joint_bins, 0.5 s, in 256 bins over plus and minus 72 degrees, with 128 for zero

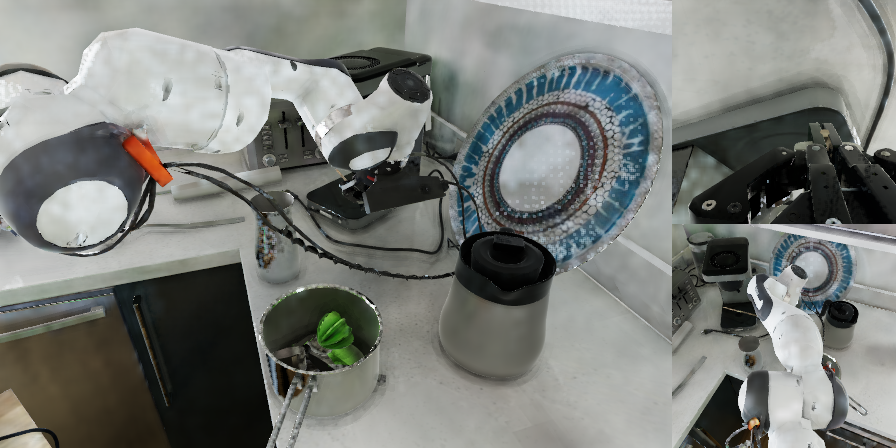R joints -29 40 24 -76 18 126 -82, 788 -58 86, 29 44 -85, -86 52 -2, 6. Camera 131 -556 550, 63 56 -53, 65 -76 -2

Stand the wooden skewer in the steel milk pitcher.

143 102 123 129 98 96 156 0
